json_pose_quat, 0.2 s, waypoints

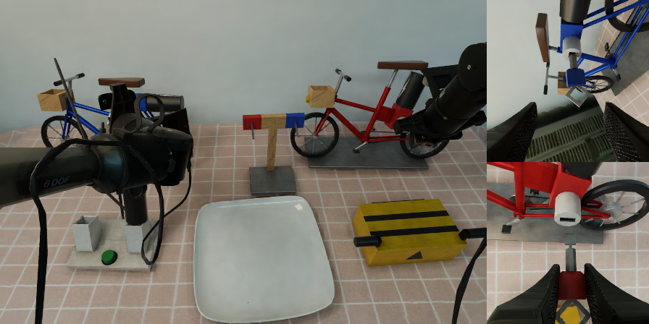R 466 -319 131, 37 -8 -92, 3 -100 9, 24. L 454 246 200, 75 59 -30, -34 -4 -94, 65. Camera 15 16 541, 70 1 -72, 0 -100 -2
{"right": {"position": [0.466, -0.319, 0.131], "rotation": [0.043, 0.981, 0.022, 0.190], "gripper": 0.024}, "left": {"position": [0.454, 0.246, 0.200], "rotation": [0.554, -0.688, 0.418, -0.211], "gripper": 0.065}}

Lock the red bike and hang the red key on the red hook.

{"right": {"position": [0.468, -0.316, 0.137], "rotation": [0.043, 0.978, 0.022, 0.201], "gripper": 0.000}, "left": {"gripper": 0.066}}
